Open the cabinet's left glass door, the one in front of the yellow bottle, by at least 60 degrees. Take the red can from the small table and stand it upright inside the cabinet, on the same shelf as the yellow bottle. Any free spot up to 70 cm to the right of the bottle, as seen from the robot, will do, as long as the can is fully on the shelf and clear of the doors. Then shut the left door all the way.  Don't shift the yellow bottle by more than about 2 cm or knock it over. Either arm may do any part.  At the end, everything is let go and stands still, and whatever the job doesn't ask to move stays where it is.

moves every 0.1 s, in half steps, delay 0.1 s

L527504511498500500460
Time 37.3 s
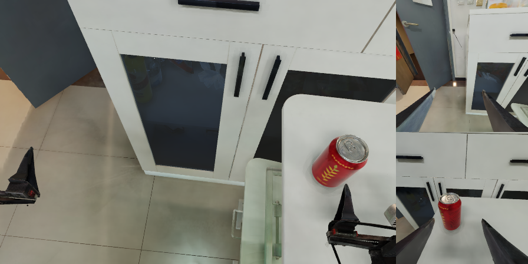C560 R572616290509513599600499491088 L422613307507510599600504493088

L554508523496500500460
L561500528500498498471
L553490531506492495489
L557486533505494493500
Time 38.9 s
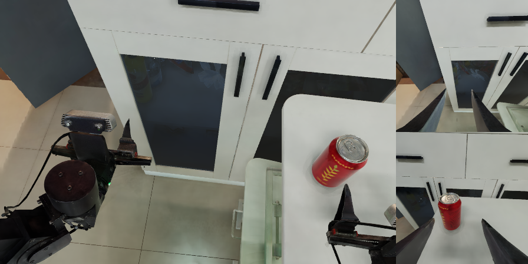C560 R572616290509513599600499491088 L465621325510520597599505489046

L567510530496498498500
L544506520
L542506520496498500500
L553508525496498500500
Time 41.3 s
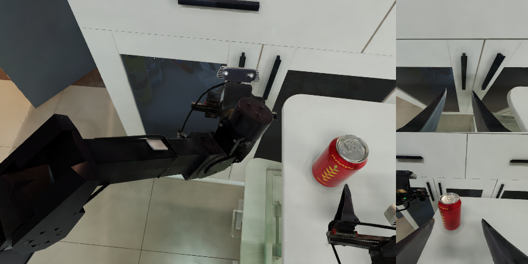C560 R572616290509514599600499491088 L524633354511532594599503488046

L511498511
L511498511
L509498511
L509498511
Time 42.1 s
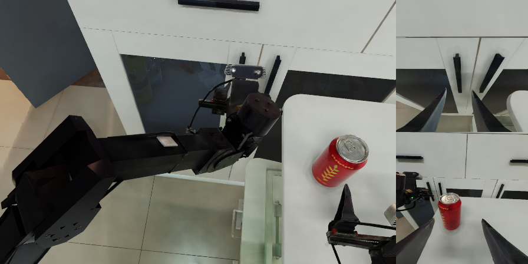C560 R572616290509514599600499491088 L527635357510533594599503488046

L500492502
L498494502
L498496500
hold
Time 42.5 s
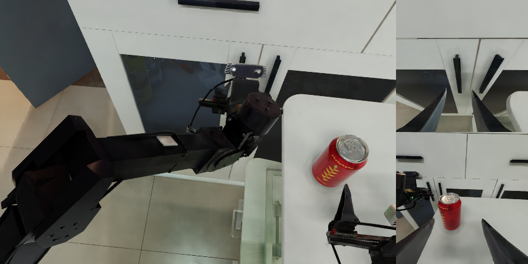C560 R572616290509514599600499491088 L527635357510532594599503488046

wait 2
L500498516500500500495
L501500530500500500495
L501504536
L502512520
L503512514
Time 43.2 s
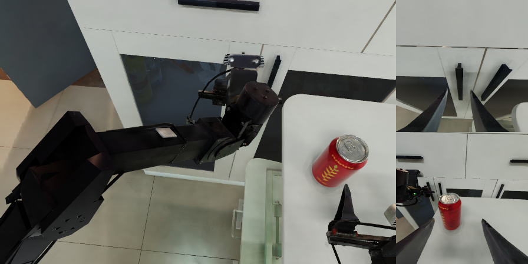C560 R572616290509514599600499491088 L526633362509532594599501490042

L507508513
L506508516
L504510516
L504508516
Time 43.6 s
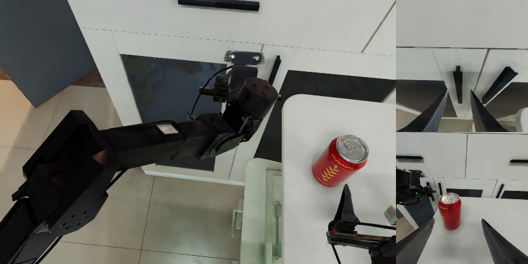C560 R572616290509514599600499491088 L527634365510532594599502489042

L504508516498500502500
L503508512
L503508506498500502460
L504508502500502502460
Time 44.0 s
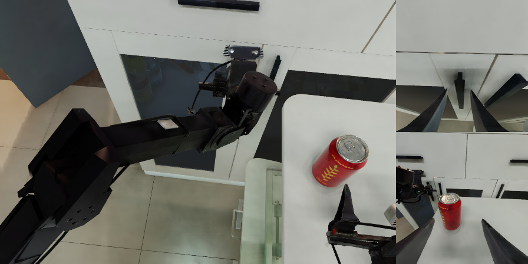C560 R572616290509514599600499491088 L527634368509532594599502490035

L504508500500502500473
L498506500500498502488
L498506500500498502488
L496506500500498502488
L496506500
L496506500
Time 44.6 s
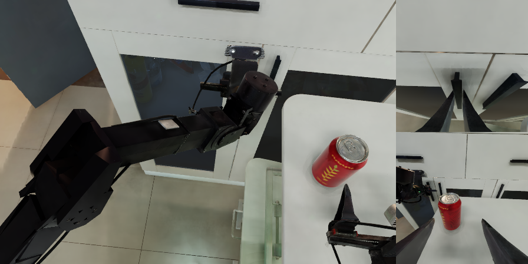C560 R572616290509514599600499491088 L528634368510533594599501489013

L496504500
L498504500
L498504498
L498504498
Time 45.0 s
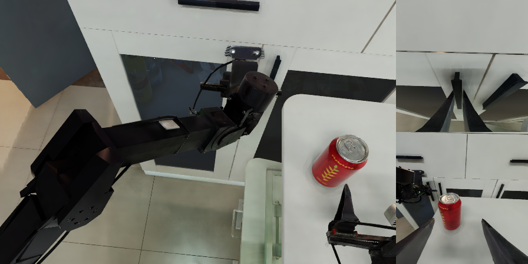C560 R572616290509514599600499491088 L528634368510532594599501489013

L498504500
L498504500
L498504498
L498504498
L498504500
L498504500
L498504498
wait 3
L496502484500506502490
L497500468500510502490
L491502447498518502490
L486502433498522502490
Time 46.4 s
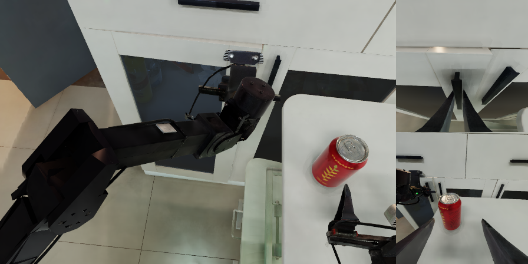C560 R572616290509514599600499491088 L527634364514532594599501485013

L489502449498518502490
L487500451500520502490
L482502439498526502490
L477502430498528502490
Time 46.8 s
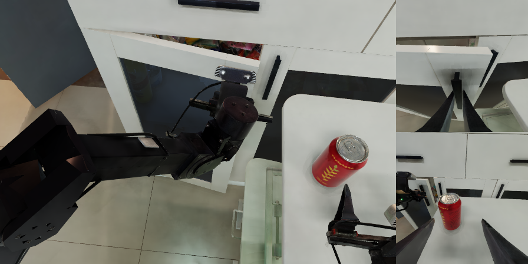C560 R572616290509514599600499491088 L524634352525532591596502473014

L486502457498518500490
L482500458500520500490
L475502444500524500490
L468502435498526500490
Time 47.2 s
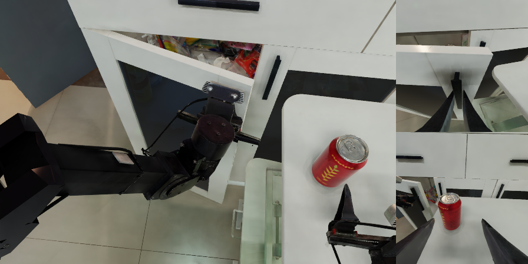C560 R572616290509514599600499491088 L520634341537533587592501460014

L478500458498518500490
L474500458500520500490
L467500447500524500490
L458502440500528500490
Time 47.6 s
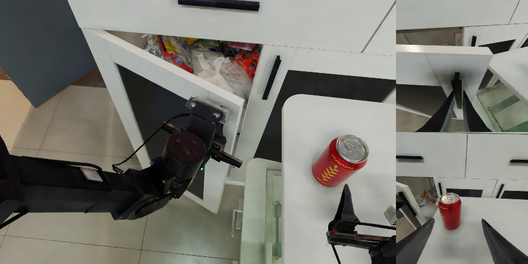C560 R572616290509514599600499491088 L513634331548533581586501449014

L472500460500520500490
L470500463500520500490
L459502454498524500490
L451500444498528500490
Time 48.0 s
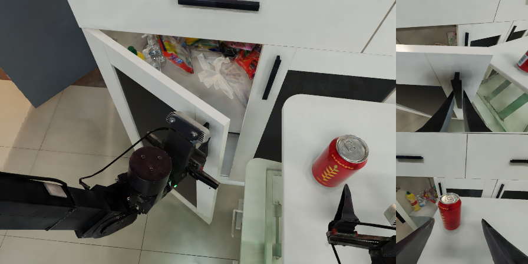C560 R572616290509514599600499491088 L506634321558533574578501438014

L466500463500520500490
R496498502492498501500 L465500467500518500490
R494494505484498502500 L454500460500522500490
R490488505480496502500 L443502453500526500490
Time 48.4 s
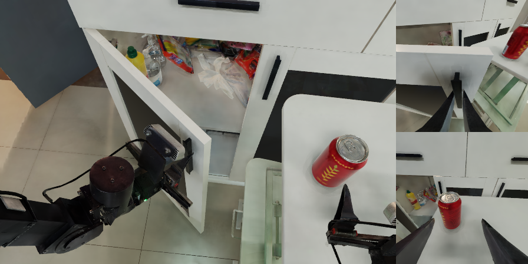C560 R572616290508517598600499492088 L498634313568534565569501428013

R494492503486498501500 L461500468500520500490
R496494504484498502500 L459500470500520500490
R494494505478498502500 L448502465498522500490
R493488507478498502500 L438502460498526500490
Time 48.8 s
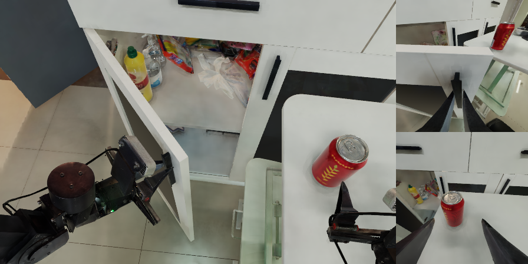C560 R570615291506529596600499494088 L488634306576534555559501419013

R494494503484498502500 L457502474498518498490
R496496502482500502500 L456502476498520498490
R494494503480498502500 L447502475498522500490
R494492505480498502500 L445502473500520500490
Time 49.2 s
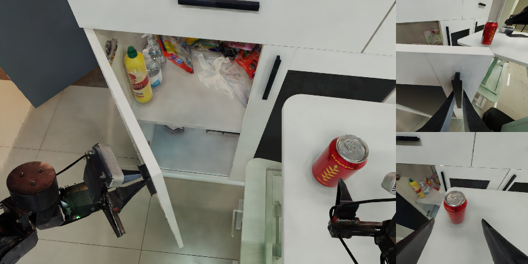C560 R569613292503540591600499497088 L478634300583534544547500412013

R494496503482498502500 L456502478500516500490
R496498500490498501500 L475500486500510500490
R496496500490500501500 L479500490500510500490
R494494503490500501500 L479500490500510500490
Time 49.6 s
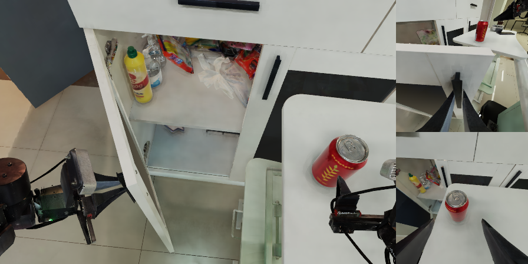C560 R568612292502549587600499498088 L470634297586534537539500408013

R496494502490500501500 L479500490500510500490
R500498500490500501500 L483500492500508500490
R500496500492500501500 L485500493500508500490
R498496500492500501500 L487500493500508500490
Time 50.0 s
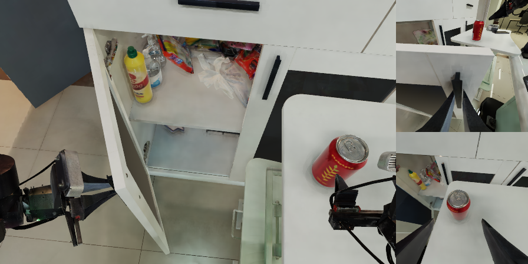C560 R567612292501554584600500499088 L466634296588534533535500406013

R496496500494500501500 L487500493500506500490
R496496500494500501500 L487500493500506500490
R500496500 L491500495
L498500496
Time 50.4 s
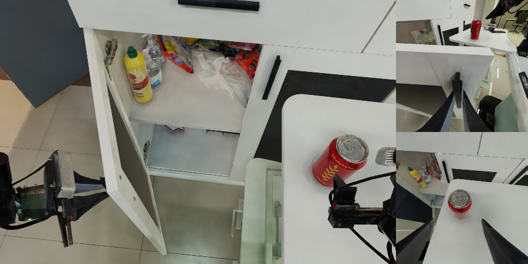C560 R566611293500558582600500500088 L463634295589534530532500405013

hold
R502496502
R502498502
hold
